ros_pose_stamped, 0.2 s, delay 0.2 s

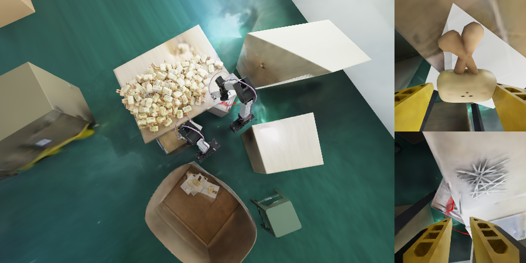R 261 -214 74, -5 1 -100, 88 -47 -5, 29. L 178 204 13, -2 0 -100, 78 -62 -1, 90. Camera 56 230 1439, 8 -7 -99, -64 -77 0
right_pose: {position: {x: 0.2605, y: -0.2137, z: 0.0739}, orientation: {x: -0.857, y: -0.515, z: 0.017, w: 0.018}}
right_gripper: {position: 0.0285}
left_pose: {position: {x: 0.1779, y: 0.2042, z: 0.0135}, orientation: {x: -0.901, y: -0.435, z: 0.009, w: 0.002}}
left_gripper: {position: 0.0898}

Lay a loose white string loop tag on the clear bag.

right_pose: {position: {x: 0.2583, y: -0.2152, z: 0.0410}, orientation: {x: -0.859, y: -0.512, z: 0.017, w: 0.021}}
right_gripper: {position: 0.0229}
left_pose: {position: {x: 0.1771, y: 0.2245, z: 0.0708}, orientation: {x: -0.895, y: -0.446, z: -0.003, w: 0.005}}
left_gripper: {position: 0.0944}
